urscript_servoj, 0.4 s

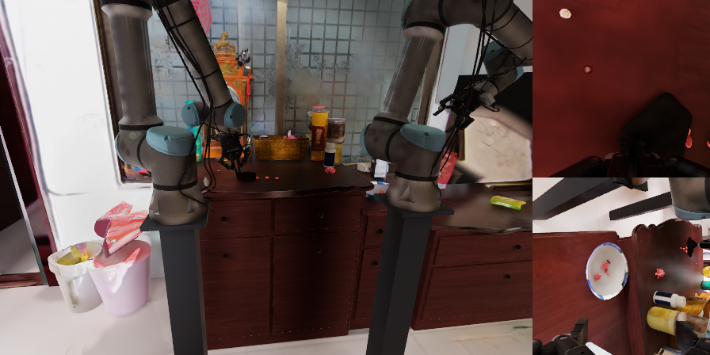R joints 16 -73 91 -63 -70 -70, 322 -667 324, 15 73 -67, 15 65 74, 88. L joints 46 -90 148 -159 -98 126, 320 174 133, 3 -22 -97, 15 -96 22, 9. Camera -715 199 445, 95 -13 -30, -13 -99 1
servoj([0.2794, -1.2747, 1.5828, -1.1023, -1.2196, -1.2254]) # right
rq_move(0) # right
servoj([0.8014, -1.5669, 2.5889, -2.7726, -1.7072, 2.2053]) # left
rq_move(228) # left

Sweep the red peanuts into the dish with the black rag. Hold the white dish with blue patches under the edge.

servoj([0.6952, -1.5452, 2.5754, -2.8007, -1.6752, 2.0357]) # left
rq_move(255) # left
